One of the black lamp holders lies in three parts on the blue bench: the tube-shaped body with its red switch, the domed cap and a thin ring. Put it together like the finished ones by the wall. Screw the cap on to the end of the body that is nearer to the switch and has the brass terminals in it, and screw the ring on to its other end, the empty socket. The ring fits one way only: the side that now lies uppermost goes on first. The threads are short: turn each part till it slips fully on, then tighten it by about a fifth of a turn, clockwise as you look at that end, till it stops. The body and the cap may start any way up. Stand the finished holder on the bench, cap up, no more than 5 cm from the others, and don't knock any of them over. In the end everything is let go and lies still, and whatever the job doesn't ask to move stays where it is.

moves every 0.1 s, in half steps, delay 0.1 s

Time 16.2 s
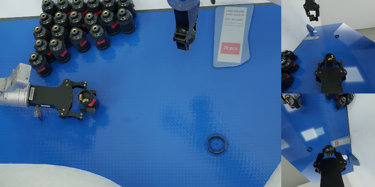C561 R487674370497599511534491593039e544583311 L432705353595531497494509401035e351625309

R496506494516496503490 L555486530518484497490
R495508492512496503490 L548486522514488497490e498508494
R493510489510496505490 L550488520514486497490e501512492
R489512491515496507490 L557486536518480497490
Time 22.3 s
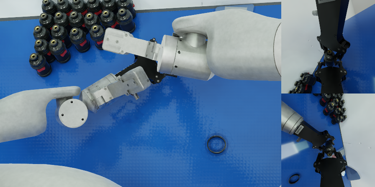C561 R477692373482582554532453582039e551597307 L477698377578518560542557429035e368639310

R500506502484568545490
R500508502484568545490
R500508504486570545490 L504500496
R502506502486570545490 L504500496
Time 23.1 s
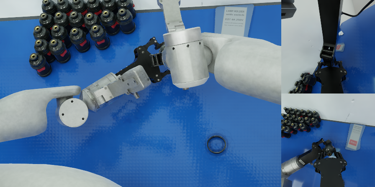C561 R475693372480582553598515513039e555617297 L477697378577518561542557429035e368639310

R510504505483572543490 L504500496
R511506507483572543490 L502500496
R511508509485570543490
R511510509485570541490
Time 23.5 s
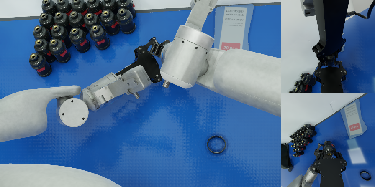C561 R474693372479582553581545463039e554624293 L477697378578518561542557429035e368639310

R513508507483572541490e481564463 L502498496
R514506503483572543490e476572456 L502498496
R514510499482574546490 L502500496
R514508501481572544490
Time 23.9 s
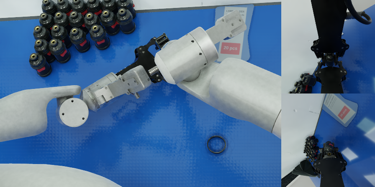C561 R475693373480582554535557426039e550635288 L478697377578518560541557429035e368639310

R500500500500500500490
R500500500500500500490 L496500502
R504500500495516508490
R500502500496510506490 L496502502
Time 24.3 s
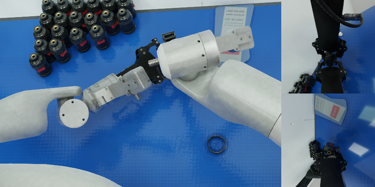C561 R476692373481582554516557419039e549638285 L478697376578517560542557429035e368639310

L496502504
L496502502
L496502502500498500524
L496502502500498500524
L498504500500500500520
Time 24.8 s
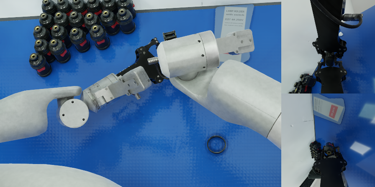C561 R476693373481582554513556418039e548639285 L478697377578517560542557429045e368639310

L498504500500500500505
L496504502
hold
hold
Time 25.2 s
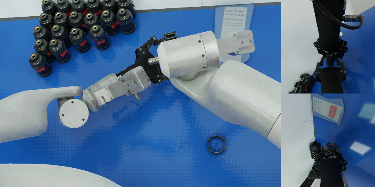C561 R476693373481582554513556418039e548639285 L478697377578517560542557429057e368639309

L487500491
L474498482
L460496471
Re484528481 L453496462496502500500
R507490487502494496490e492526471 L474494450488506499500
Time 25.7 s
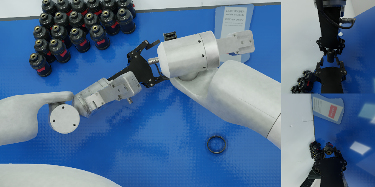C561 R477692374481582554513557419039e548639284 L473695373578516560543556429057e363638308

R507488465502488494490 L497490442484510497500
R523470456507478485490 L513492441482512495500
R532462451508472479490 L512498447482510495500e481502484
R527474466505482484490e528488474 L507502463488508497500e489504485
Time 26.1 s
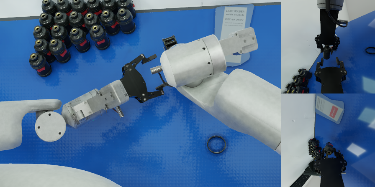C561 R477688367479582554526557422039e551639280 L472694362583521552538547420057e357635305

R517488491510462471490e518484495 L509502465488506497500
R506496500516434455490 L517502457484508495500
R513494507522426446490 L522506444480510496500
R515492509522426446490 L519510442480510498500
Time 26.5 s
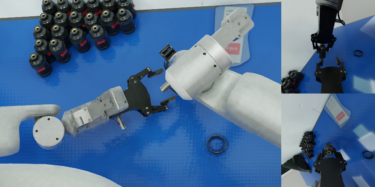C561 R479687363479582553564552443039e556634279 L475695353586524545535537414057e355636304

R513492509520424446490 L521516440478510498500
R513492511522424446490 L523520440478510498500
R513492513524426446490 L527520440480510500500e507518485
R513494511522426446490 L529520439480510500500e509520485
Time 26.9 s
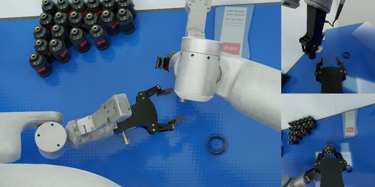C561 R479687362479582553597526497039e560626284 L480698341589529534529522407057e355637303

R511492511520432450490e508458523 L528516452480508498500
R513490515519444458490e506462522 L523514462484508497500
R511488517517454464490 L518514472488506499500
R511488515510476479490 L509510485492502501500
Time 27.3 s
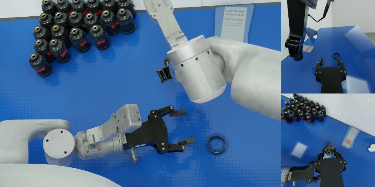C561 R479687362480583552589494544039e561619288 L485702332591532525523510403057e358640301

R509490511509482485490 L509510487494502500500
R507492511511478481490 L511512485494502500500
R509494511511478481490 L511512483492502501500
R505490512511480485490 L509512485494504500500
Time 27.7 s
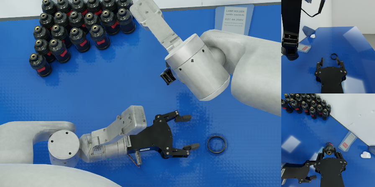C561 R480687363480583552579482558039e561616289 L487703329592533522521505402057e359641301

R505490512509484487490 L507512487496504500500
R507492511509486487490 L505512490496502500500
R507492513509486487490 L505510488494502500500
R507492511509486487490 L507510487
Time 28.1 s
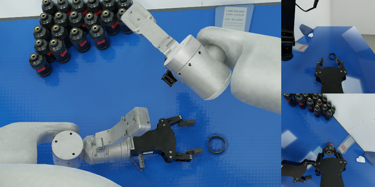C561 R480687362480583552570475567039e561614290 L488705327592534519520502402057e361642301

R505490514509490489490 L505508490
R505490512505496494490 L502506494
R505490512506500496490 L500504496
R503492512506500498490 L500502496
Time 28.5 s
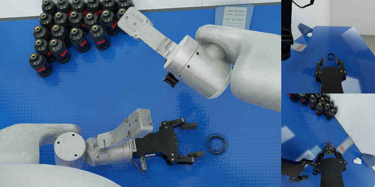C561 R480687363480583552565471570039e561612291 L489706326592534518519501402057e361643301

R503492512
R503492512 L500502496
R503494508 L500502498
R500498504
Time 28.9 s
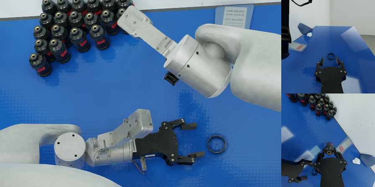C561 R481686364481582553565470570039e561612291 L489706326592535518519501402057e362643301

hold
hold
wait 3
L504502500
L508502501
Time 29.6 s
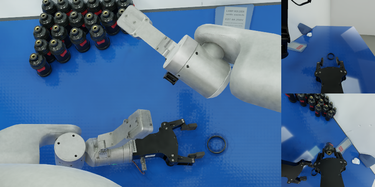C561 R481686364481582554564469570039e561613291 L489706326592535518519501402057e362643301

L510504501
L510506501
L510506501
L512504503
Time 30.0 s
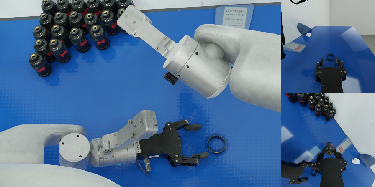C561 R481686364481582554564469570039e561613291 L491707326592535518519501402057e364644301

L512504503
L512504503
L510504503
L510504503
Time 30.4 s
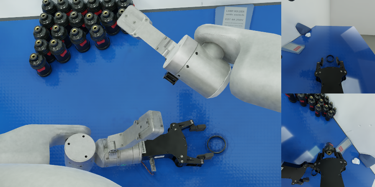C561 R481686364481582554564469570039e561613291 L494708325592535518519501402057e366645302

L510504503
L510506505
L510506505
L510504505
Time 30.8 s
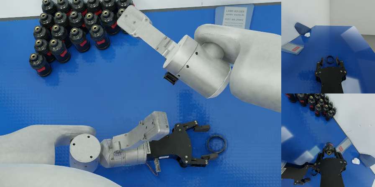C561 R481686364481582554564469570039e561613291 L496709326592535518519501402057e368646302

L512504505
L512504505
L510504505
L510504505
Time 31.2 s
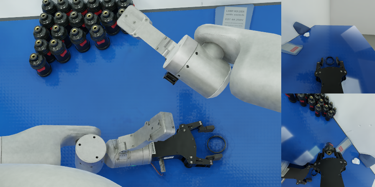C561 R481686364481582554564469570039e561613291 L498711326592535518519501402057e371647302

L510506505
L510504505
L506506505
L502508504
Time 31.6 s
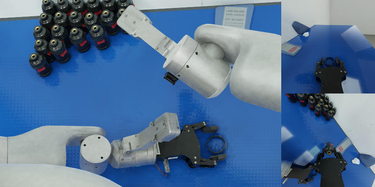C561 R481686364481582554564469570039e561613291 L500712326592535518519501402057e373648302

L500510504
L500510504
L500512502
L498516502
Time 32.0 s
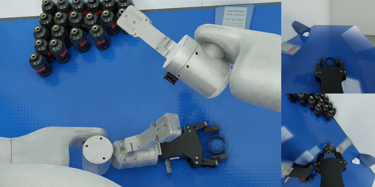C561 R481686364481582554564469570039e561613291 L501713326592534518519501402057e374649302

L500500500500500500500
L500500500
hold
hold
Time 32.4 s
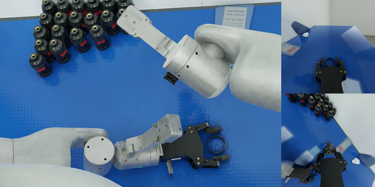C561 R481686364481582554564469570039e561613291 L502713326593533518519501402057e375649302

L498500504
L498500504
L498500502500500500460
L498500502500500500460
L498500502500500500460
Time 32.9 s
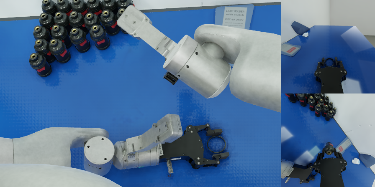C561 R481686364481582554564469570039e561613291 L502713326593533518518501402043e375649302

L498500502500500500462
L498500502500500500462
L498500502500500500462
hold
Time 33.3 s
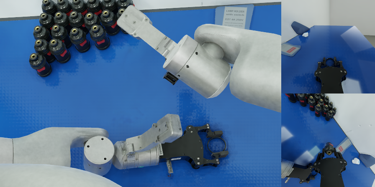C561 R481686364481582554564469570039e561613291 L502713326593533517518501402039e374649302

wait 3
R498498500500498498490 L496480504502498500490
R494498498502496498490 L495460508504498500490
R488496497504494498490 L484452527512498499490
R483496491502494498490 L472456546520498500490
R483494493502494498490 L470468549518496503490
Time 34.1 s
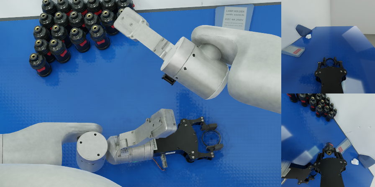C561 R479685364481581555562467571039e561613292 L498708330592534521520507402039e370646303

R485494493502494496490 L470474549518496503490
R485496493502494496490e493486517 L466478551520498502490
R483496493502494498490e493484517 L468482551516498501490e480492496
R486492497504494496490 L468486551516496501490e481496493
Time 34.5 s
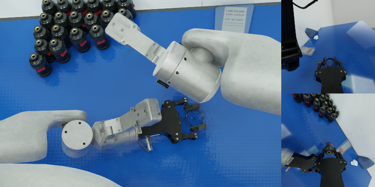C561 R476685362481581555559465573039e560612294 L490704340590533528522520405039e365642305

R484492495504494496490 L462490555518496503490
R483496493502494498490 L464492551518496505490
R484498495502492498490 L466490555518496505490
R484498495502492496490e491486517 L464490555518496503490
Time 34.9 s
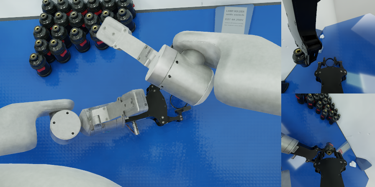C561 R473683362480580556555462574039e558611296 L483704351588532534523533408039e361640304

R485498493502494496490e491484517 L466492553518496503490
R484494499504494496490 L466492551518496505490
R484498499502494498490 L468490551518496505490
R486500497502494498490 L468490547516496505490e492500495
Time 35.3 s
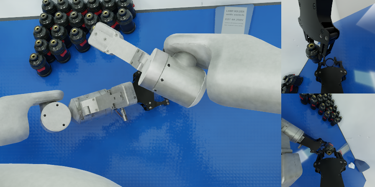C561 R470683361480580557551459576039e557609298 L475703361586531541525545414039e360638305

R492502499 L482492530510498503490e495504492
R494504500 L486492521508498501490
R494504502500498498490e491484515 L487490519510498503490
R494506500500496496490e491482515 L487488519510498503490
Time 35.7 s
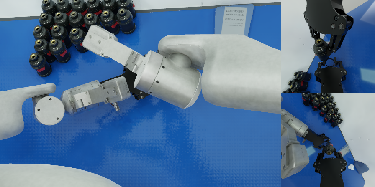C561 R468683361479580556549459577039e555609300 L470702368584530545525553419039e358638304

R496500504 L491486515508500501490
R496502504 L495488510506500502490
R498504502 L497488510
R498504500502498498490 L499488508504500500490
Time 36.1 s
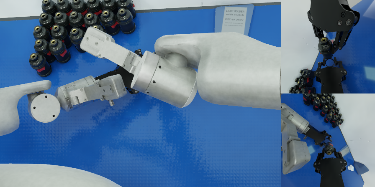C561 R467684361479580557547458577039e554607302 L467701371583530548524558422039e357637305

R498504500 L499490508506500500490
R498504498e495486508 L499490508506500500490
R498502500e497484508 L500490506
R500498504 L502492502
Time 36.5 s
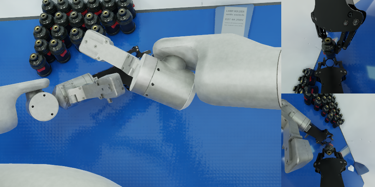C561 R467685361479580557546457577039e553607303 L465700373582529549524560424039e357636305

L506494500
L506494498
L506494498
L506494500
L504496500
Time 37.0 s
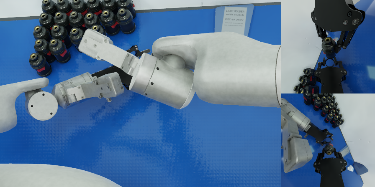C561 R467684362479580557546457577039e553606303 L465700373582529549524560424039e357636305

L504498498
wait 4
R496502502
R491504507
R489506507
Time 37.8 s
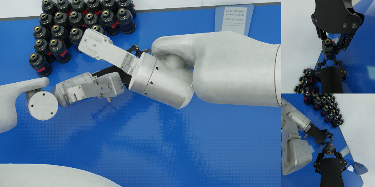C561 R466685362479580557546457577039e553606304 L466699373582528549524560424039e357636305

R490504505
R492506505
R493508509
R493508507
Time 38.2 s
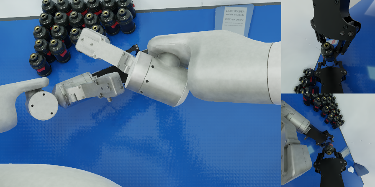C561 R465686363480580557546457577039e551607305 L466699373582528549524560424039e357636305

R495510506
R495512506
R496510504e493494507
R496510504e495494506
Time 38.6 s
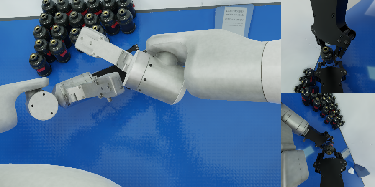C561 R464688365479580557547457577039e549607306 L466699373582528549524560424039e357636305

R499508510
R499508508
R496510504
R496512506
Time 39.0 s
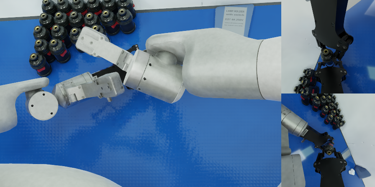C561 R463689367479579557547456577039e548607307 L466699373582528549524560424039e357636305

R496512504
R498512504
R500500500 L502498498
R500500500 L506496498
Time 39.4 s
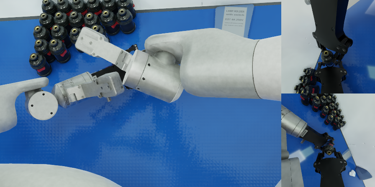C561 R462691367479579557546457577039e547608308 L465700374582529550525561424039e357636305

hold
hold
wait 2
R498498500494528521490
R498502502485556541490
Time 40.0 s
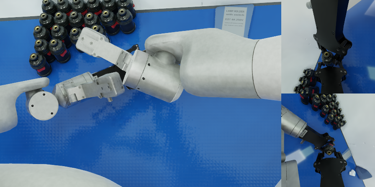C561 R463691367480580557550459576039e547609307 L466699373582528549525560424039e357636305

R498508504482566550490
R502510504482568548490 L502498496
R506512504482568548490 L504496494
R508510503484568547490 L505496494
